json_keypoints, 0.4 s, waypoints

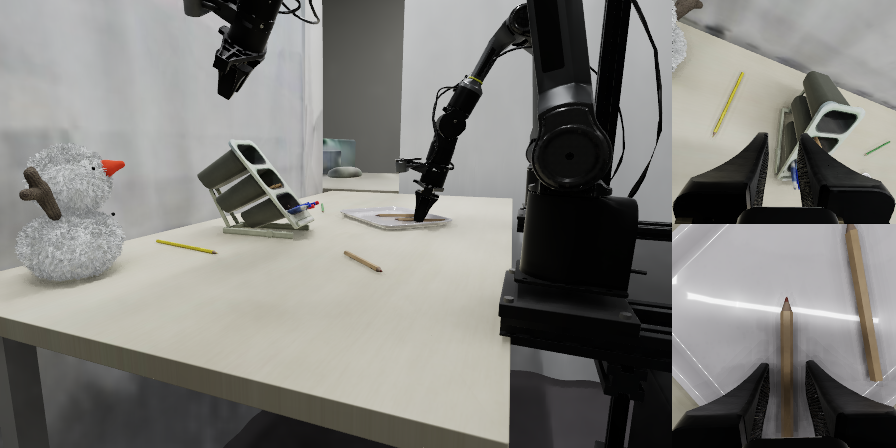R 265 -234 19, 28 5 -96, 15 -99 -1, 28. L 490 187 281, 62 -29 -73, 13 -88 46, 24. Camera 43 771 181, 40 -90 -18, -91 -40 0
{"right": {"points": [231.4, -240.1, 134.2, 261.7, -210.8, 19.4, 268.7, -257.8, 19.1]}, "left": {"points": [415.3, 221.6, 368.1, 492.9, 168.1, 290.6, 487.1, 206.4, 270.6]}}

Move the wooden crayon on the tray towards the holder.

{"right": {"points": [230.6, -240.1, 129.5, 260.7, -222.2, 14.0, 264.3, -249.0, 13.9]}, "left": {"points": [415.4, 221.5, 368.0, 492.9, 168.1, 290.4, 487.1, 206.4, 270.4]}}
